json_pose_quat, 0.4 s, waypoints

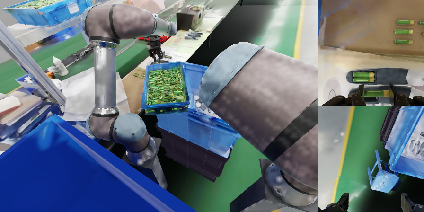R 373 -361 405, 45 2 -89, -1 100 2, 87. L 700 424 72, -5 2 -100, 25 97 1, 44. Camera -269 31 670, 62 30 -73, 29 -95 -14
{"right": {"position": [0.373, -0.361, 0.405], "rotation": [0.233, -0.005, 0.972, 0.009], "gripper": 0.087}, "left": {"position": [0.700, 0.424, 0.072], "rotation": [0.024, -0.127, -0.992, -0.009], "gripper": 0.044}}

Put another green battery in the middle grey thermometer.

{"right": {"gripper": 0.088}, "left": {"position": [0.719, 0.399, 0.065], "rotation": [0.001, -0.124, -0.992, -0.001], "gripper": 0.004}}
